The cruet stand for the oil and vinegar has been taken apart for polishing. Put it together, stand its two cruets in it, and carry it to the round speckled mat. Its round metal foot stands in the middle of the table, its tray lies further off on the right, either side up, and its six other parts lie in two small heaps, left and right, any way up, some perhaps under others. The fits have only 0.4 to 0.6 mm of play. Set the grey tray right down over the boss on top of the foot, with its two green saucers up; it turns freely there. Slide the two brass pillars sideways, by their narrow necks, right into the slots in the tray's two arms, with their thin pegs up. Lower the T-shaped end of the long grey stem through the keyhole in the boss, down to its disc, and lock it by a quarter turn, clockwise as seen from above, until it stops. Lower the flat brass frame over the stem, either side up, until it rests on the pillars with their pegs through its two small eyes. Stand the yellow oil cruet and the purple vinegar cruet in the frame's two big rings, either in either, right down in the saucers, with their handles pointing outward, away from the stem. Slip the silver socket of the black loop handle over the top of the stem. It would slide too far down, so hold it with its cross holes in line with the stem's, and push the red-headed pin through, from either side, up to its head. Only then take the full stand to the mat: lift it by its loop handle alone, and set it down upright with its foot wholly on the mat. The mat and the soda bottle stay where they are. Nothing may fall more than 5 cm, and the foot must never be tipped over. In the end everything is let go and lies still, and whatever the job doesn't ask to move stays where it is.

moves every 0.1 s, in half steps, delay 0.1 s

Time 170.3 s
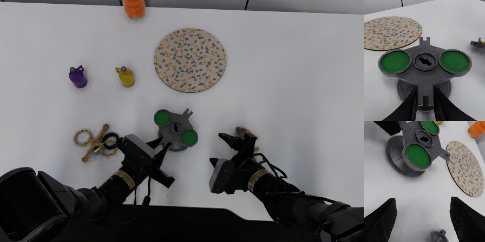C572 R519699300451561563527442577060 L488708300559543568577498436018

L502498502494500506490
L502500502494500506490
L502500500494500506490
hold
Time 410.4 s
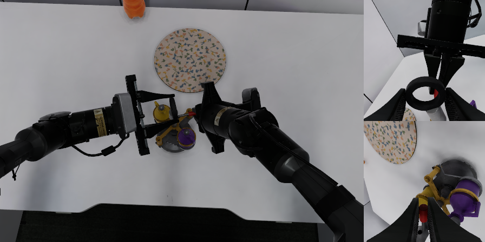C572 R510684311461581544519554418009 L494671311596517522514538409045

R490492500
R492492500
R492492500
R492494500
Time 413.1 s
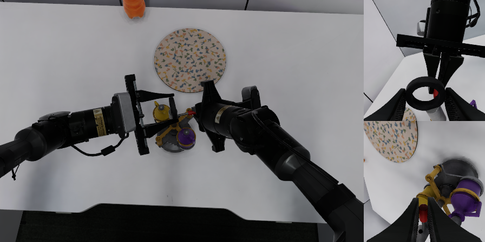C572 R510683311459581543519554418009 L494671311596517522515538409045

R510502502
R510506498
R510508498
R510508500
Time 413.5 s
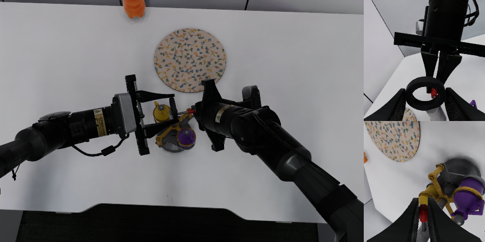C572 R510683312459580544518555418009 L494671311596517522514539409045

R510508500
R508506498
R506506498
R504506498
R504504498
R502504498
R502504498
hold
R502502500
R504500502
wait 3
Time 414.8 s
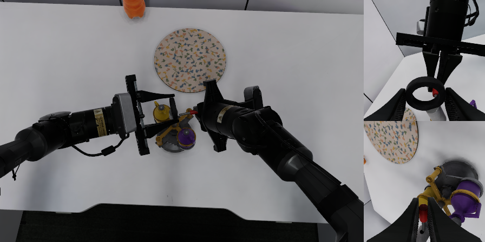C572 R511683311459580544519554418009 L494671311596517522514538409045

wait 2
R496496502
R494494502
R494494502
R494494502
R496496504
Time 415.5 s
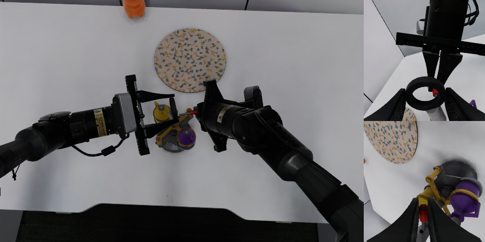C572 R511683311459581543519554418009 L494671311596517522514538409045

R496496504
R496496504
R496496504
R498498504
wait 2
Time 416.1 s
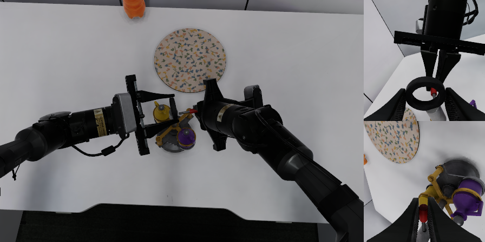C572 R510682312459580544518554418009 L494671311596517522514538409045

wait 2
R496502498
R492500496
R488500497
R486500497
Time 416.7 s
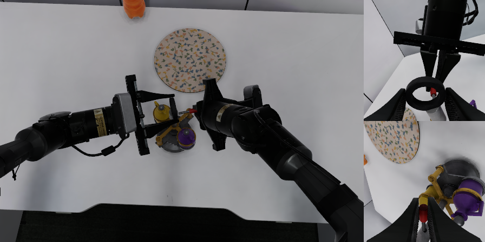C572 R510683312460580544518554418009 L494671311596517522514538409045

R490500496
R492500496
R492500496
R492500496
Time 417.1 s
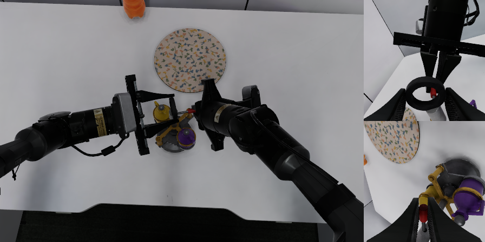C572 R510683312460580544518554418009 L494671311596517522514538409045

R492500496
R492498496
R492498496
R492500496
R494500496
R494498496
R494500496
R494500498
R496500498
R496500498
R496500498
R496500498
R496500498
R496500498
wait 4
R498500496
R498498496
R498498494
R500498492
R500500492
R500500492
R498500492
R498498492
R500498492
R500500492
R500500492
R500498492
R500500492
R498500492
R500500492
R500500492
R500500492
R500500490
R500498490
R499498488
R499498486
R499498486
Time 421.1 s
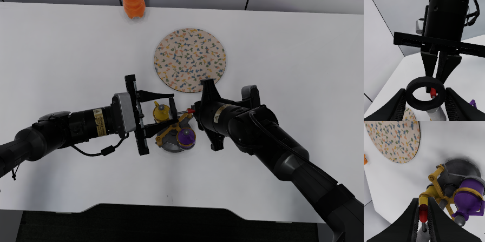C572 R510683312460580544518554418009 L494671311596517522515538408045

R499498486
R506498492
R520500499498506502493 L494500506
R520500501498506500493 L494500506
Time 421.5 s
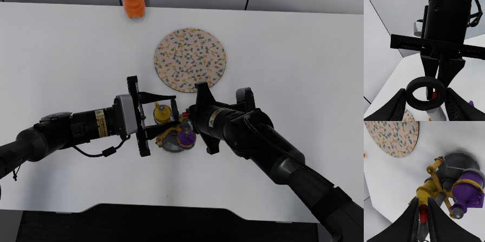C572 R507683310459580544520555419009 L495671310596517521513538409045

R518500501 L496500504
R516500501 L496500504
R514500501 L496500504
R510498502 L496500504
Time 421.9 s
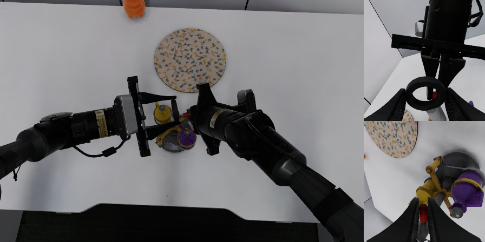C572 R507683310459580544518555418009 L495671310596517521513538409045

R506498502 L496500504
L496500504
L496500504
L496502504
